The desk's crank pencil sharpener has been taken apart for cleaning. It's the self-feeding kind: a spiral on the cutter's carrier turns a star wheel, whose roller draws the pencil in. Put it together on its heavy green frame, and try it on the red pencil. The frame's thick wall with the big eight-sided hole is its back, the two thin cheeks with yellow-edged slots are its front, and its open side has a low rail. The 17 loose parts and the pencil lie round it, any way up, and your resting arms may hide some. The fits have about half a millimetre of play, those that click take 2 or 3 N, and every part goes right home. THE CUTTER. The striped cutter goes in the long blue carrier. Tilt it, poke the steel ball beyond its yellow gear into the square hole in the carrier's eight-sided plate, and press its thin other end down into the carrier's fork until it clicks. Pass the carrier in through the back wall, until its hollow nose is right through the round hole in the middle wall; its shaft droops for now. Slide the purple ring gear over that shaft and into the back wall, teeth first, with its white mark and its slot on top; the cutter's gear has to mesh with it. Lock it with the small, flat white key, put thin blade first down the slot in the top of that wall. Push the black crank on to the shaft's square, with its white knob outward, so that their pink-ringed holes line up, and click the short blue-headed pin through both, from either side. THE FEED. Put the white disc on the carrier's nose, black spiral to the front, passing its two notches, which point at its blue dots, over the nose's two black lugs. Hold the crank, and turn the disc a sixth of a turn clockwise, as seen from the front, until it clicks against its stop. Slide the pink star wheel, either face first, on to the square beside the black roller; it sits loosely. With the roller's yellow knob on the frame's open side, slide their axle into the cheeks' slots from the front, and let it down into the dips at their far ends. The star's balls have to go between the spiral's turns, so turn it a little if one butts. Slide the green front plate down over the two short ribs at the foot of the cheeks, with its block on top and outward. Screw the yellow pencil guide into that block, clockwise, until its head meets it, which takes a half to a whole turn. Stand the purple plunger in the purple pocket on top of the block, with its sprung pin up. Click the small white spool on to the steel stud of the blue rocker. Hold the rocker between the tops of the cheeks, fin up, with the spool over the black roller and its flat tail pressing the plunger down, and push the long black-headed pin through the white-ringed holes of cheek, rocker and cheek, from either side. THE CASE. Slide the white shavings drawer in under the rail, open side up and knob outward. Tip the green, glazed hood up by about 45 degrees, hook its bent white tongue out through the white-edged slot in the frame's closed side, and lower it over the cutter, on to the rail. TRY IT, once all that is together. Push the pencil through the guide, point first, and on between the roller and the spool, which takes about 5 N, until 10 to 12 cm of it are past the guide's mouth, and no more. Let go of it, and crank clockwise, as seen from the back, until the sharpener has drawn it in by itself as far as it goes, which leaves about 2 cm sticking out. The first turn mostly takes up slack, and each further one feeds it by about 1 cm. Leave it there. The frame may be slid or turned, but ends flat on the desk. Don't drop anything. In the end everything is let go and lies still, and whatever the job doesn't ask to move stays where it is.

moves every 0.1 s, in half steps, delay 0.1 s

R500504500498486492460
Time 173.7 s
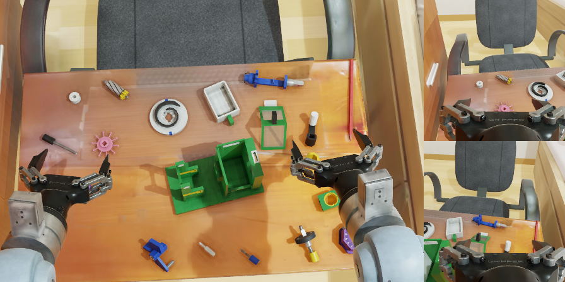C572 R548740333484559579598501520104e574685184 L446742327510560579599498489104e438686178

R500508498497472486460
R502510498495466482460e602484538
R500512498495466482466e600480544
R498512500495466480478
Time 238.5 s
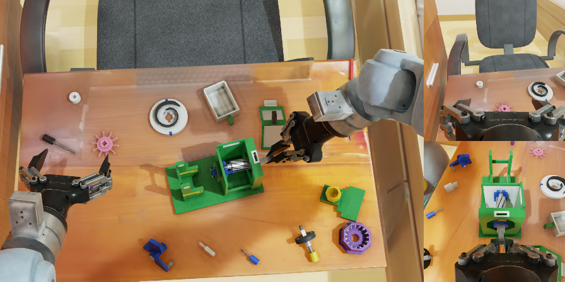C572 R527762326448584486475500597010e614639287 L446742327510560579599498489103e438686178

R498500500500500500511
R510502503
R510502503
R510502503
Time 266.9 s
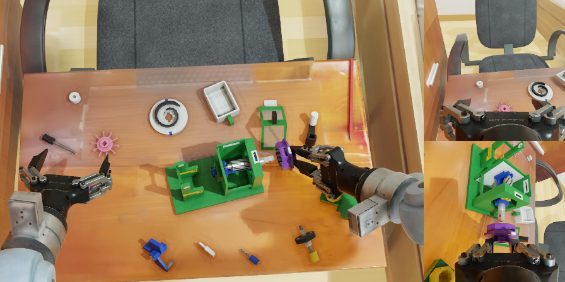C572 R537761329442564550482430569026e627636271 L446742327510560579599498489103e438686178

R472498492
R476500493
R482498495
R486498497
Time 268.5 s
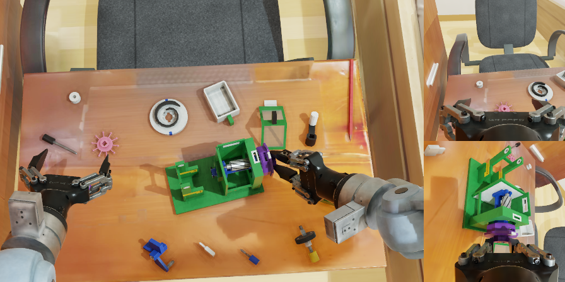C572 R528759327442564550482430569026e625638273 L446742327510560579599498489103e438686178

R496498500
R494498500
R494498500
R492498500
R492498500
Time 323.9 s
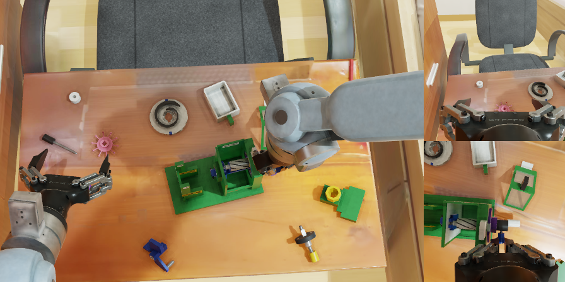C572 R529759320496600502595503532010e598623303 L446742327510560579599498489103e438686178

R495500510e487488509
R498500508
R498500506
R498500504
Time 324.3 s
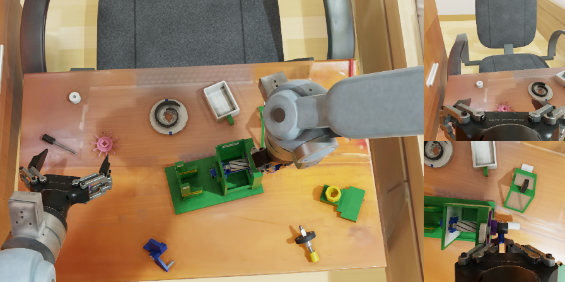C572 R529759321497600502595503532010e596622304 L446742327510560579599498489103e438686178

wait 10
R498498502500500500514
R498498502500500500508
R500498502500500500506
hold
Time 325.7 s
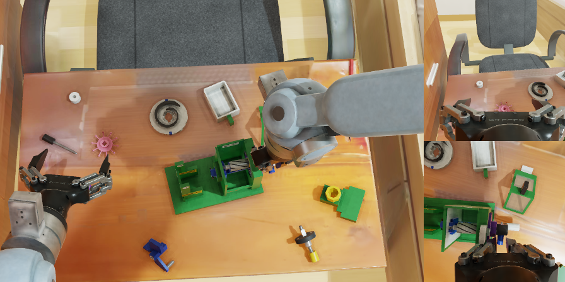C572 R529759322497600502595503532017e596621304 L446742327510560579599498489103e438686178

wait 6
R500482498
R502464498
R506460498506492498500
R512466499510486497500
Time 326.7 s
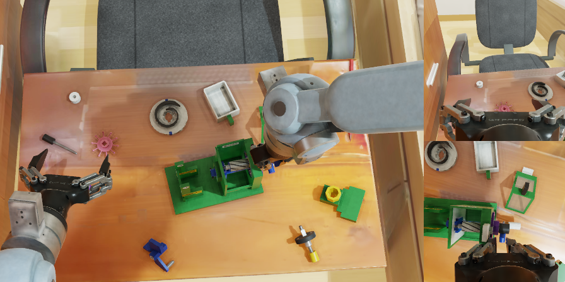C572 R528755322496600503594503533017e597619304 L446742327510560579599498489103e438686178

R514482493514476495514
R516494497518470493513
R517502491518468493510
R516504495518468493500
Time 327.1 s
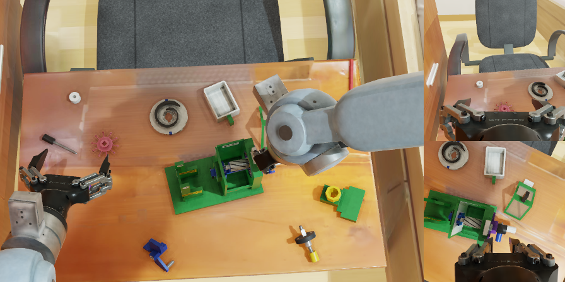C572 R529751322497599514587496550029e599615303 L446742327510560579599498489103e438686178

R516504495518468493500
R516506495518468493500
R514506493518468493500
R516506493518468493500
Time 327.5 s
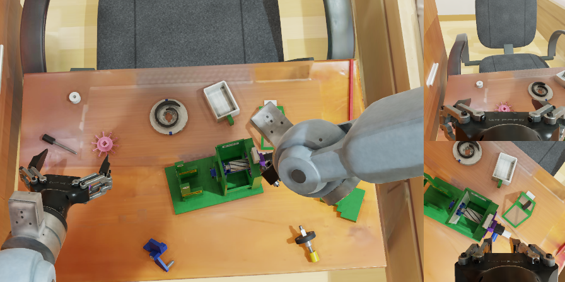C572 R531751323495596527573485567030e599615304 L446742327510560579599498489103e438686178

R514506493518468495500
R516506495518468493500
R516506495518470493500
R514506497520470493500e502508498
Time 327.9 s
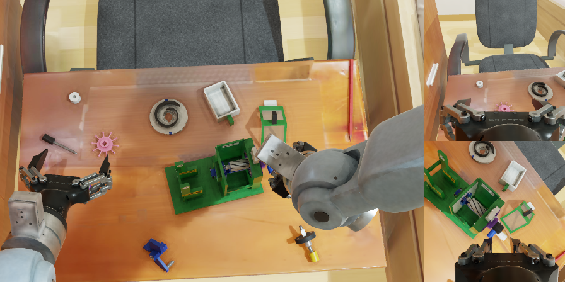C572 R532752323490592539554472579030e598614304 L446742327510560579599498489103e438686178

R516508495518468493500e504510496
R519512491516468493500
R518510495518470493500
R516510495520470495500
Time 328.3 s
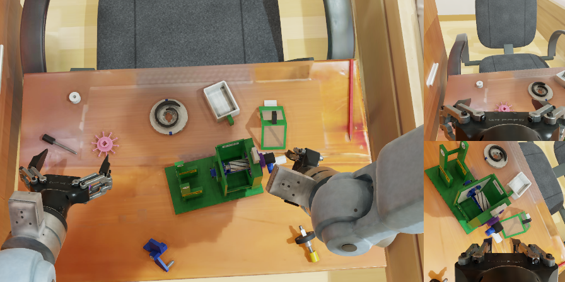C572 R533753323483586548534459585030e598615304 L446742327510560579599498489103e438686178

R514512495518468495500
R520516497518468493500
R518516501520468493500
R520520499520470493500
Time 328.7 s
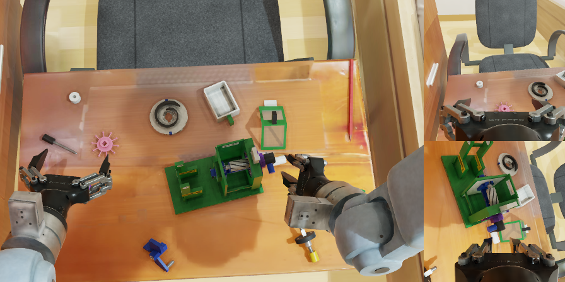C572 R534754323473579555512446583030e596617305 L446742327510560579599498489103e438686178

R518522499518472493500e496528500
R516522499516476493500e498526498
R518518503514482495500
R516516503512482497500
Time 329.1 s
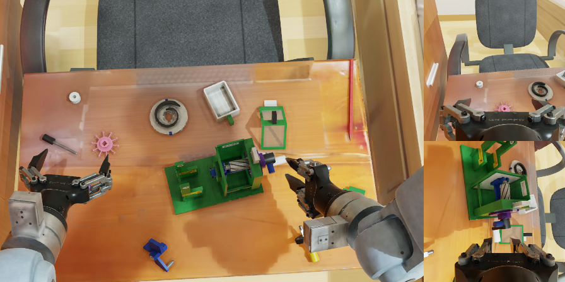C572 R536758322465573558495436577030e594622305 L446742327510560579599498489103e438686178

R512516503512482497500
R512516501512482495500
R510514501510486497500
R508508502506492498500
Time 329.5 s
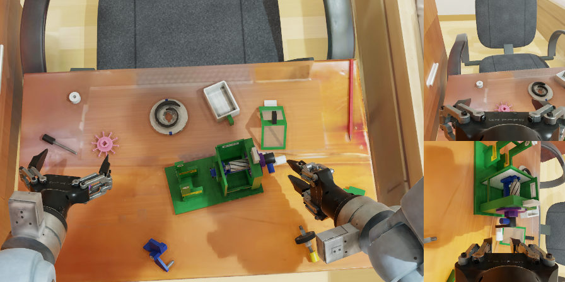C572 R537760322458569559484431570030e593625306 L446742327510560579599498489103e438686178

R506504500
hold
hold
hold
hold
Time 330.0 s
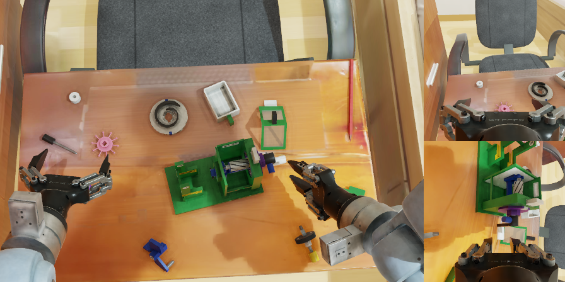C572 R537761322457569559482430569030e592626306 L446742327510560579599498489103e438686178

hold
hold
hold
L504502506500502500500e500502504
L513506521504508500500e499510518
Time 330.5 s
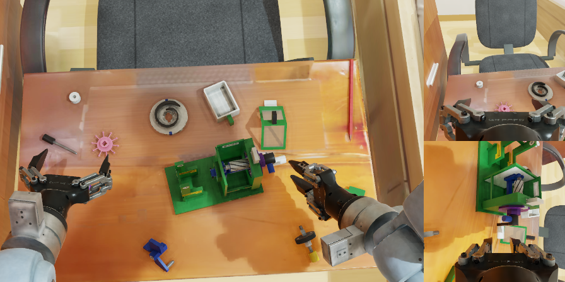C572 R538761322457568559482429569030e592626306 L446742327510560579599498489103e438686178

L526512541508516500500e498520538
L539520560508522500500e495530558
L550526575510530501500e494536578
L560528581512538503500e493538594
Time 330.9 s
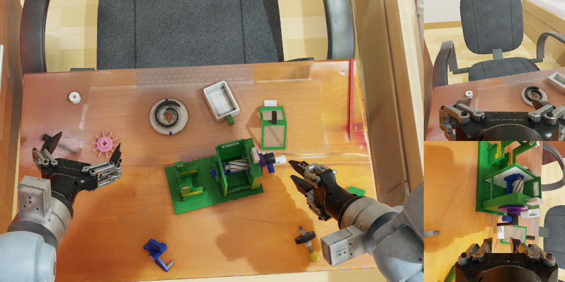C572 R538761322457568559482429569030e592626306 L451744334518557580598498479103e438689184

L564536582510544505500e490536606
L570538578508550506500e489530620
L568542568504554508500e489524628
L563544554500556508500e491514634
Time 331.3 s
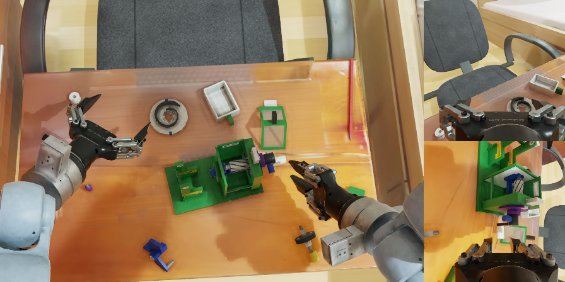C572 R538761322457568559482429569030e592626306 L467751351545551573583505445103e436697207

L552544541497556510500e489504634
L539544524493556514500e489494632
L524542507489556515500e489484628
L508534498487552513500e491478620
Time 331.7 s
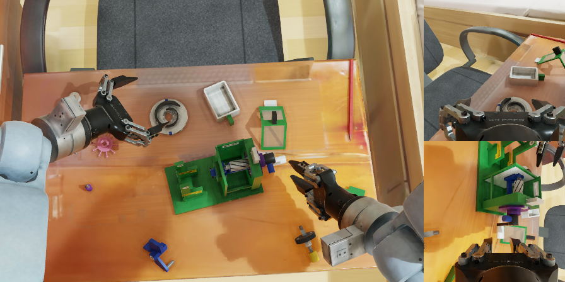C572 R538761322457568559482429569030e592626306 L478760357567558547553508416103e434697233

L493528490485546513500e492472606
L483520483485540513500e491472590
L479512483487534511500e492472572
L479506487489524509500e495478554
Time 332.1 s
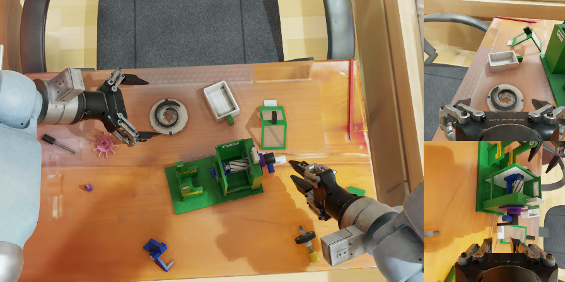C572 R538761322457568559482429569030e592626306 L478764353572567518522503403103e433693252

L484504491494514506500e496486530
L494502496e497494512
L496502498
hold
